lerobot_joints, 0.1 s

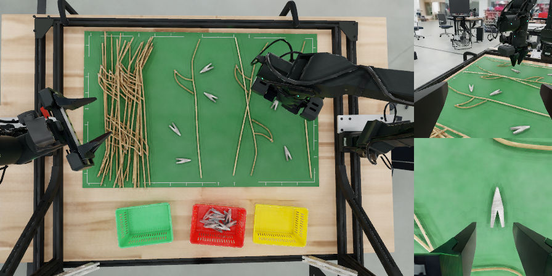R joints -28 96 55 -51 0 91, 123 -229 49, -1 -3 -100, -48 -88 3, 31. L joints -6 7 1 1 -30 -3, 62 230 194, 41 -91 -8, -91 -41 0, 80. Camera 0 0 703, 2 -3 -100, -1 -100 3
{"right_j1.pos": -28.0, "right_j2.pos": 96.2, "right_j3.pos": 54.6, "right_j4.pos": -50.6, "right_j5.pos": 0.4, "right_j6.pos": 90.6, "right_grip.pos": 39, "left_j1.pos": -5.6, "left_j2.pos": 7.1, "left_j3.pos": 1.1, "left_j4.pos": 0.6, "left_j5.pos": -30.3, "left_j6.pos": -2.9, "left_grip.pos": 100}

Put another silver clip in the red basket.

{"right_j1.pos": -29.5, "right_j2.pos": 95.6, "right_j3.pos": 53.2, "right_j4.pos": -50.4, "right_j5.pos": 0.5, "right_j6.pos": 91.3, "right_grip.pos": 40, "left_j1.pos": -5.6, "left_j2.pos": 7.1, "left_j3.pos": 1.1, "left_j4.pos": 0.6, "left_j5.pos": -30.3, "left_j6.pos": -2.9, "left_grip.pos": 100}
